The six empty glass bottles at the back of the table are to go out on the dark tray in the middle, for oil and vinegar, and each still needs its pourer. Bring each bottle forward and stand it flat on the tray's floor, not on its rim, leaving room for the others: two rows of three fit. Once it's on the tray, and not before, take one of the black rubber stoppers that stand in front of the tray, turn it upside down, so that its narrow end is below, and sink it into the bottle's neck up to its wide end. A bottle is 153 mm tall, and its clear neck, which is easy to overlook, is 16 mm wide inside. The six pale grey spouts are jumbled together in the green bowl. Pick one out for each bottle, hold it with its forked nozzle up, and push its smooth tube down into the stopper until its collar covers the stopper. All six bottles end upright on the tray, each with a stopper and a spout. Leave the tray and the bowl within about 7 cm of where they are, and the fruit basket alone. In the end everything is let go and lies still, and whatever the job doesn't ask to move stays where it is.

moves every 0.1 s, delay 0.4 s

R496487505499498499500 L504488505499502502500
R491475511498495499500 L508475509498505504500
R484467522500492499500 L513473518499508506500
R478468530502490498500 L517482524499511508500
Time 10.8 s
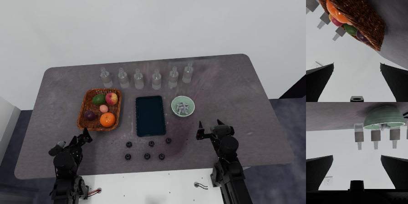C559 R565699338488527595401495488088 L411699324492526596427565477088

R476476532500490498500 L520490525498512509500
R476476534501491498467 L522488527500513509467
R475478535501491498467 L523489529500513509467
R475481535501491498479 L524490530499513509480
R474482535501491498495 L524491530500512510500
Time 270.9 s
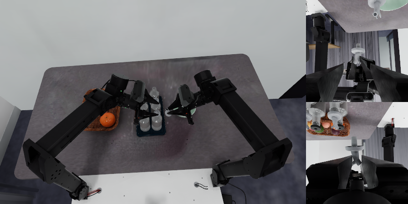C559 R512664332416553489511498401017 L503661333591542495508496600050

R499495500
R499498500
hold
hold
L509505501501503498500
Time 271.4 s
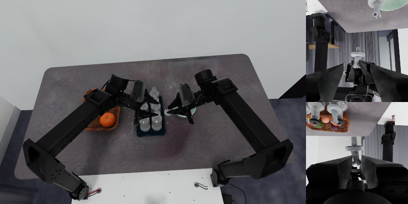C559 R512662332414551489513500401017 L503661333591542495508496600050

L516509501503505497500
L515508501503504498500
L513504499503504498500
L512504499503504498500
L512504498503504498500
L510503498502504498500
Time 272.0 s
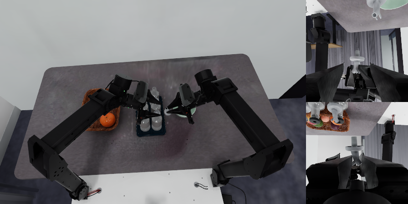C559 R512662332414550489513500401017 L506663334591541492511495599050

L508501499502503498500
L507501498
L508501498501502499500
L509502498
L507503499
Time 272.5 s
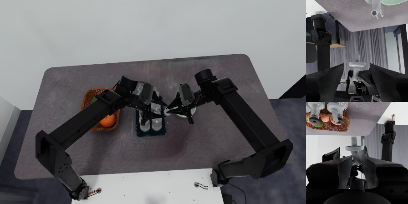C559 R511662332414550489513500401017 L511665333591539488516491598050

L504501499
L502501501
L501501501500500501460
L501501501500500501460
L501501500500500501464
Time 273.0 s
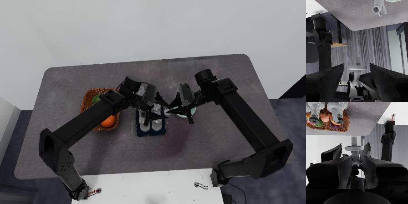C559 R511661332414550489513500401017 L514666333591538486519490598050

L501501500500500500469
L501501500500500500469
L500501500500500500469
hold
hold
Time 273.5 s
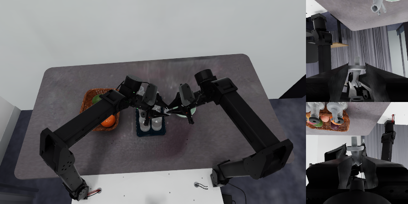C559 R511661332414550489513500401017 L514666333591538486519490598032

hold
hold
R500500500500500500514
R500500500500500500511
R500500500500500500509
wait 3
R505497500
R511494501
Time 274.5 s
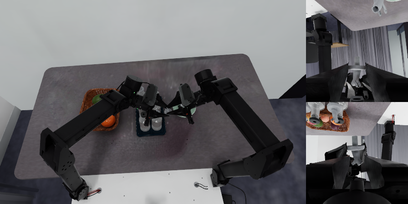C559 R512662332414550489513500401026 L514666333591538486519490598032

R516492502497505499500 L490504511499494502490
R518493502494509498500 L480509522498488504490
R513496502495508498500 L482507520499489504490
R509502504492508497500 L483506521499489503490
R508506506489509495500 L480507522498488503490
R508507506488510495500 L477509526498486504490
R507508506488510495500 L476509527498485504490
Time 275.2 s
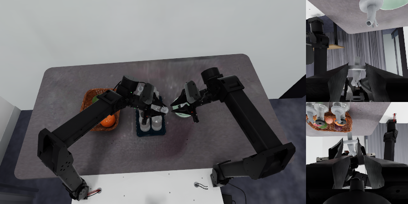C559 R517659333414551493507497400026 L510669337591541493512492599032

R507509507488510494500 L476509526498485504490
R507509507488510494500 L477508526498486503490
R507509507488511495500 L477509526498486503490
R507510508488511495500 L476511527498486503490
R506510508489510495500 L478511525498487503490
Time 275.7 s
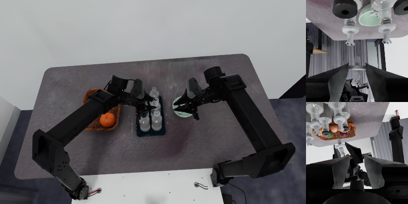C559 R519661335417555495494482402026 L499673347588547509492496600032

R507511509487512494500 L483517520498489503490
R508511510486514493500 L488524515498491502490
R508513511484516493500 L494517509499495501490
R508514511484516493500 L498505505
R508514512484516493500 L501496502
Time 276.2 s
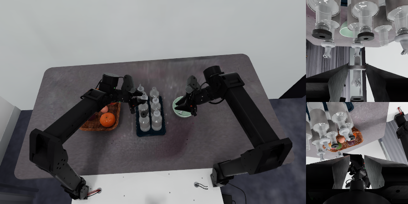C559 R522665338421561497478466409026 L487679359582552526471499596032

R509514512485516493500 L500497501
R509514512485517493500 L500497501
R508514512485517493500 L500497501
R508514512485517493500 L500498501
R508514513486518492500
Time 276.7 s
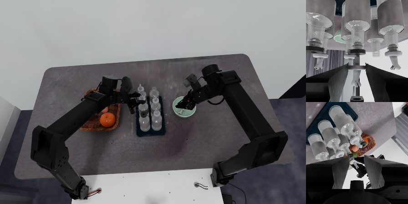C559 R524670343427568498454450427026 L485685361579554529465500594032

R509514513486518492500
R509514513486518492500
R508514512487518493493
R509514511487518492493
R509514512487519492495
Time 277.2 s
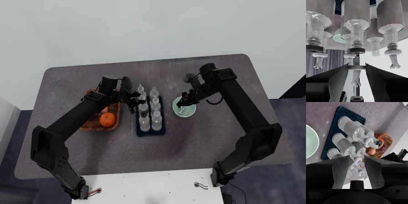C559 R527677348435576499433441454026 L485684361579553529465500594032

R509515512487519492500
R509515512488519492500
R509515512488519492500
R509515513489519492500
R509515512489520491500
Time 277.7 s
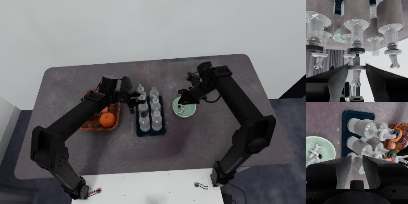C559 R529683352443582498419443487020 L485684361579553530465500594032

R510515512490520491500
R510515513490520491500
R509515513490520491500
R509515512490520491500
R510515511490520491500
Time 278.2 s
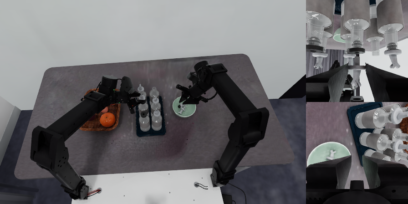C559 R532689357452588497414454520020 L485684361579553530465500594032

R510516511491521490500
R511516510491521490500
R510516511491521490500
R511516511492521490500
R511516510492521489500
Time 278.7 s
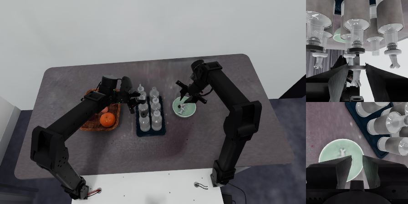C559 R534695363461592496420468551020 L485684361579553530465500594032

R511515511493521489500
R511516510493522489500
R512516509493522489500
R512516509494521489500
R510511505496514492500
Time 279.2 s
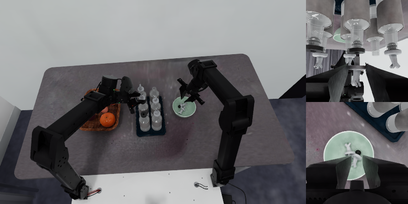C559 R536701368472596496438485577020 L485684361579553530465500594032

R509510504496513492500
R509509505497512492500
R509511504496512492500
R508508502497510493500
R508508502497509493500
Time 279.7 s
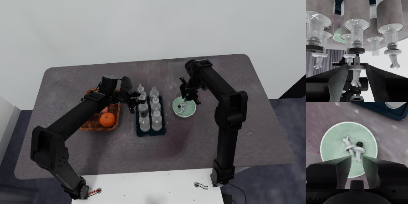C559 R539707373481598495460497592020 L485684361579553530465500594032

R508508503497509493500
R509509503497509493500
R509508501497509493500
R508505500498506494500
R507504498499503495500
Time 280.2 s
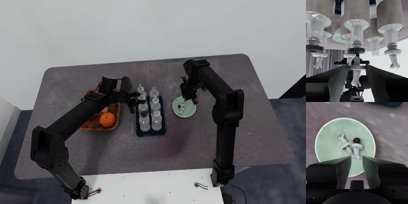C559 R540710375486599494475502597020 L485684361579553530465500594032

R506503498499501496500
R506503498499501496500
R506502498499500496500
R506502498499500496500
R504502498
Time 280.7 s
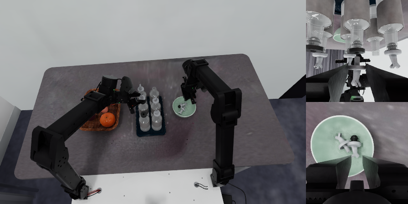C559 R541712377489599494483504598020 L485684361579553530465500594032

R502502499
hold
hold
hold
hold
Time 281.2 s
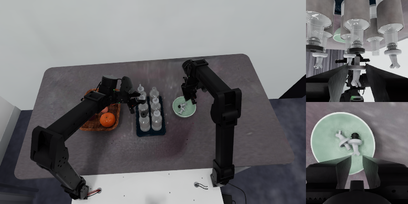C559 R542712376492599494483505598020 L485684361579553530465500594032

R499511499499500501500 L500502500499500501490
R499522499 L500503500499499502490
R499520499499500502500 L500504499
R498515501 L501507499
R498513501 L500508499
R498515500 L500511499
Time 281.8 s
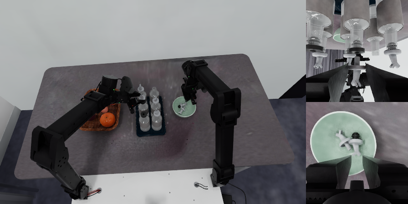C559 R542714376493599493483506598020 L485684362579554530465500594032

R498514499 L500512499
R498509500 L500509500
R498506500 L501509500
R498506500 L500510499
R498507499 L500511499
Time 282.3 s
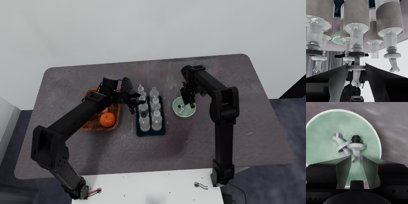C559 R542722375492599492484507598020 L485686361578555530464500593032

R498505500 L500510500
R498503500 L500510500
R498501500 L500510499
R498501500 L500507499
R498501500 L500504500
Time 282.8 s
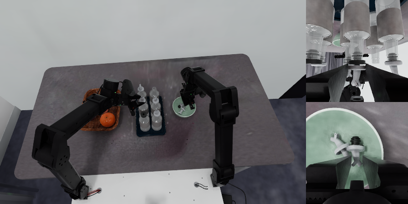C559 R542724375492599492484506598020 L485690361578555530464500593032

R498501500500500501480 L500504499
R498501499499500501480 L500504499
R499501500500500501484 L500504499
R499500500500500501484 L500504499
R499500500500500501484 L500504499
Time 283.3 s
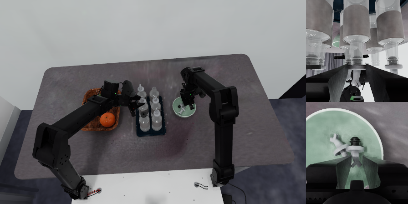C559 R541725375492599492484506598018 L485691362578554530464499593032

L499504499
L499504499
L499504499
L499504499
L499503499
L499503499
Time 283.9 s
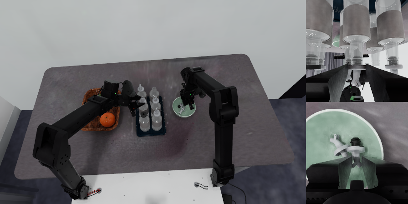C559 R541725375491599492484506598016 L485691362579554530465499594032

L499503499
L499503499
L499502499
L500502499
L500502500
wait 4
L499501500499500501514
L499501500499500501514
L499501499500500501512
L504487502504502497500
L505484504505502496500
L504489502503502497500
L502493501502501498500
R500499500499499504490 L498492499
R500498500498499509490 L494490498
